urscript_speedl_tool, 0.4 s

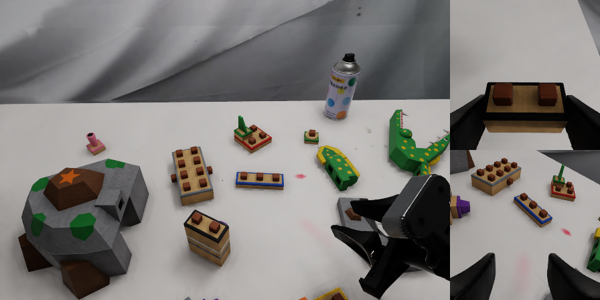R 161 367 242, -57 48 67, 71 -13 70, 44. L -493 368 354, -44 63 64, 33 -54 77, 63. Camera 471, -3 68 73, 100 5 0

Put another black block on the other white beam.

speedl(in_tool([0.000, 0.000, 0.000, 0.00, 0.00, 0.00]), a=5) # right
rq_move(142) # right
speedl(in_tool([0.025, -0.107, -0.010, 0.18, 0.26, 0.38]), a=5) # left
rq_move(123) # left
